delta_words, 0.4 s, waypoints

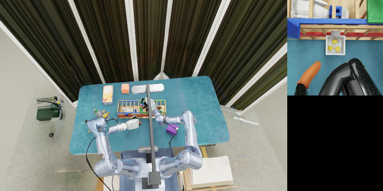R -45 1210 613, -94 34 0, 1 2 100, 19, tips -35 95 112, -58 112 138, -43 77 79, -57 76 66, -73 78 57. L -105 1267 481, -1 92 40, 100 0 1, 57, tips 16 86 129, 34 139 143, 30 84 80, 44 81 69, 59 84 56. Camera 1354, -2 86 51, 100 2 0

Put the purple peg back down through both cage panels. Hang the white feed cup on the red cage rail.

R down 2 near 2 tipnear 1 close 19t500500500i500500500l500500500 L right 0 tipright 1 open 6t500501499i500499500l500500500
